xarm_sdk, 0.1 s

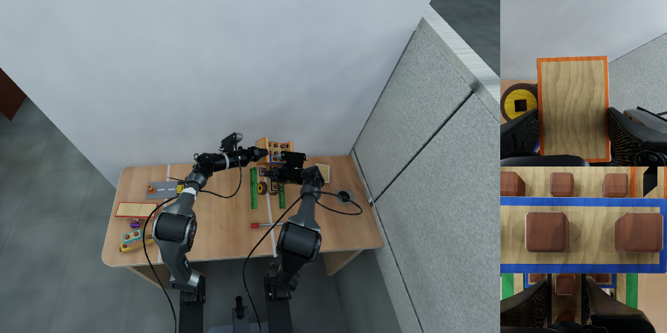R 368 -153 168, 55 47 -69, 18 -87 -46, 31. L 405 -101 245, 42 -84 -35, -33 -50 80, 63. Camera -173 -37 1026, 56 -3 -83, -4 -100 0
right.set_servo_cartesian([367.6, -152.9, 168.2, -146.5, -34.0, -8.9])
right.set_gripper_position(268)
left.set_servo_cartesian([405.4, -100.5, 244.8, 113.5, -29.0, 14.9])
left.set_gripper_position(537)

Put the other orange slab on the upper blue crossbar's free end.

right.set_servo_cartesian([362.1, -131.6, 179.9, -144.3, -34.7, -6.2])
right.set_gripper_position(0)
left.set_servo_cartesian([398.4, -115.1, 229.8, 114.4, -28.2, 13.1])
left.set_gripper_position(191)
